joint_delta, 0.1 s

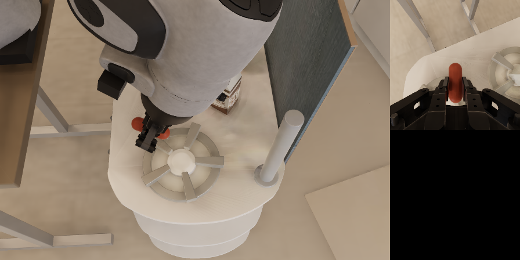R joints -28 24 -7 -152 -1 156 126, 244 -190 80, -31 15 -94, 42 91 0, 19. Camera 300 -442 556, 1 45 -89, 100 -7 -2

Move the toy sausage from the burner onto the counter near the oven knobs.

R525489495449471541500481
